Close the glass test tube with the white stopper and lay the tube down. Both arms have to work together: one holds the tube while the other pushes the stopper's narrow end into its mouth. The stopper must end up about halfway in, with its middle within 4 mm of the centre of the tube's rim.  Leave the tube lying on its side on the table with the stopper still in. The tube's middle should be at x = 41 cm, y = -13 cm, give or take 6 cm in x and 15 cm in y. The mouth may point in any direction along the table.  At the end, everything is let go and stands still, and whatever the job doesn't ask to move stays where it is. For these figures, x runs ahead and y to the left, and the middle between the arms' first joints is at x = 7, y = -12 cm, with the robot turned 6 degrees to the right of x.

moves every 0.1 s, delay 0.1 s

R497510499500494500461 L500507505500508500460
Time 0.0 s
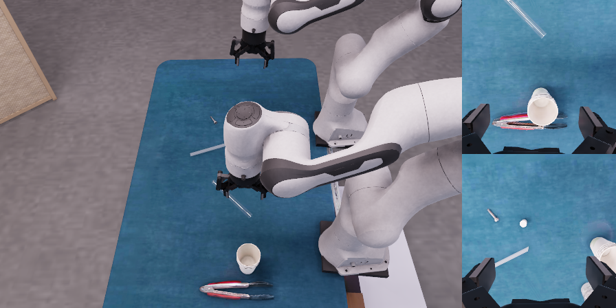C556 R516721491497600498599502487085e636639480 L508725366503600501600497493085e624638356

R495520498500488500461 L500513509500517500460
R492533497500482500464 L499523515500524500460
R490545496500479499473 L499532519500527500467
R490551497501478498482 L499538520500528500476
R489553498501478498492 L499540519500529500485
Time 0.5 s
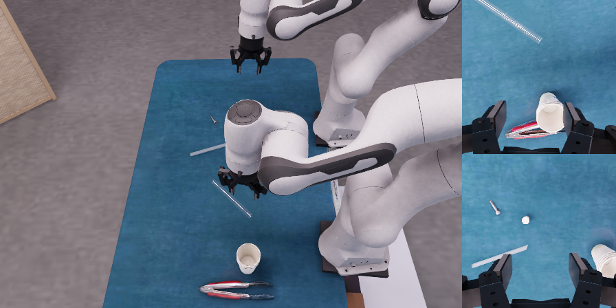C556 R514728490497600497600503502050e633638481 L508729371503600500596497471051e622638354

R490552499501478498500 L498539518499529500493
R490551499501477498500 L498538517499529501500
R491549500501477499500 L498537517499529501500
R491549500502477499500 L498537516500529500500
R492547500502477499500 L498536515500529500500
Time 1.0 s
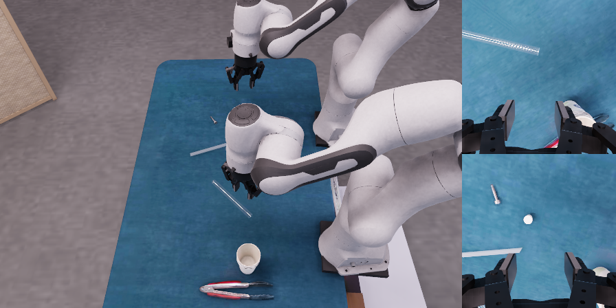C556 R510744489498600497596503528046e621634484 L508741379502600499580498440040e615635352

R493547499502477499500 L498536514500530500500
R493545499501478498500 L498536514499530500500
R494545500501478498500 L499536514499529500500
R495544501501477499500 L499536513499529500500
R495543501502477499500 L499536512500529500500
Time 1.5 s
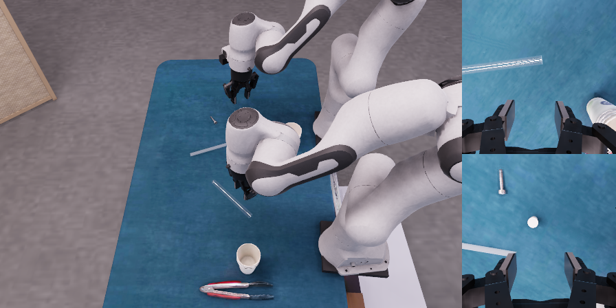C556 R507758487499600498585502552046e607631486 L507751385502600499554498416040e606632352

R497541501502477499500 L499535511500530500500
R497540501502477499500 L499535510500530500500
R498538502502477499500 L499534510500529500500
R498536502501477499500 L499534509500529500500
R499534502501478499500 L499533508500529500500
